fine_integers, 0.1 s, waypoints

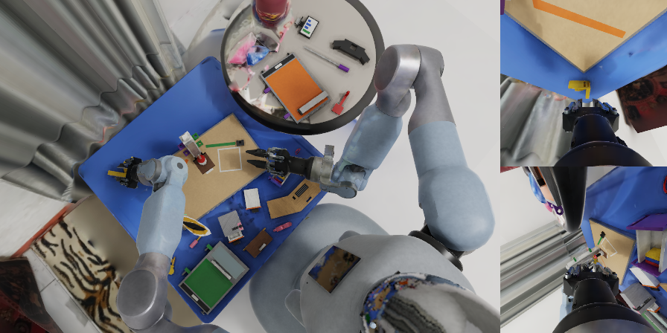R 409 -104 141, 85 49 -21, -41 34 -85, 39. L 688 210 60, 58 40 -71, -57 82 0, 33. Camera 267 52 1304, 10 -11 -99, -73 -69 0
40931,-10404,14058,-12709,12758,-3762,3886,68782,20971,5985,-7021,22707,2965,3253

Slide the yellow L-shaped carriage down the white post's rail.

40944,-10412,14042,-12725,12812,-3822,3882,69510,21656,4985,-7040,22733,2929,3326
